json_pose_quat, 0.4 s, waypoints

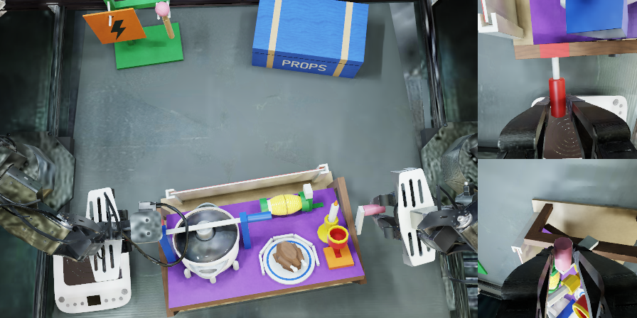R -92 -227 164, 24 24 -94, -95 -13 -28, 19. L -122 225 118, 4 -25 -97, -99 -13 -1, 16. Camera -163 12 949, 21 1 -98, -2 -100 -1
{"right": {"position": [-0.092, -0.227, 0.164], "rotation": [0.171, -0.753, 0.635, -0.014], "gripper": 0.019}, "left": {"position": [-0.122, 0.225, 0.118], "rotation": [0.082, 0.744, -0.656, 0.097], "gripper": 0.016}}

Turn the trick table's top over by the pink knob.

{"right": {"position": [-0.114, -0.230, 0.171], "rotation": [0.167, -0.755, 0.634, -0.007], "gripper": 0.007}, "left": {"position": [-0.123, 0.225, 0.118], "gripper": 0.007}}
